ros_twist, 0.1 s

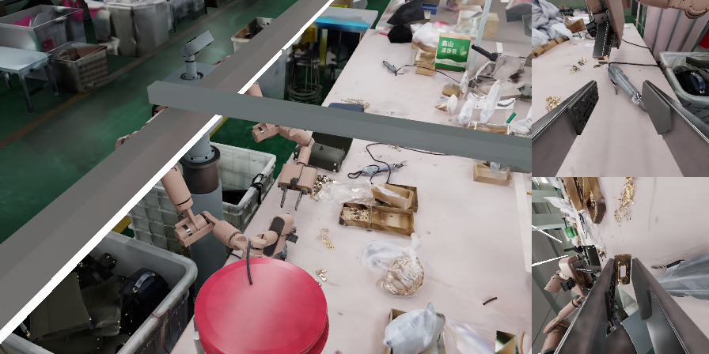R 492 -211 100, 11 86 -50, -21 -47 -86, 17. L 444 -84 114, 3 -91 -40, -100 -3 -1, 53. Camera 872 -1534 1286, -28 78 -56, 94 34 0

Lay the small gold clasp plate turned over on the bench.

right_twist: {linear: {x: -0.023, y: 0.021, z: 0.046}, angular: {x: 0.66, y: -0.24, z: 0.21}}
right_gripper: {position: 0.010}
left_twist: {linear: {x: 0.021, y: -0.035, z: 0.027}, angular: {x: -0.47, y: -0.03, z: 0.01}}
left_gripper: {position: 0.052}
